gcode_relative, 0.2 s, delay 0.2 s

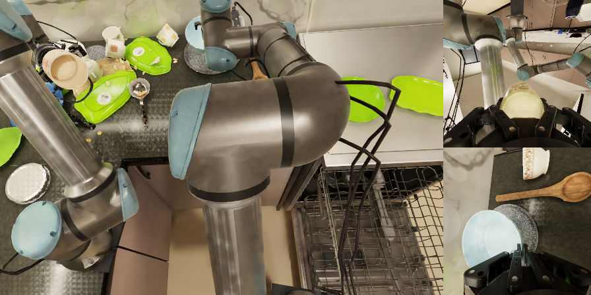R 697 159 96, 32 23 -92, -80 -46 -39, 8. L 344 391 320, -38 -82 43, 90 -43 0, 79. Camera 38 -145 794, 40 20 -89, 32 -95 -7

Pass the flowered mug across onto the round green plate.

T1 G91 G1 X-0.5 Y-0.3 Z-0.2 A0.0 B0.0 C0.0 S0.5
T2 G91 G1 X0.2 Y-0.3 Z-0.2 A0.0 B0.0 C0.0 S38.7
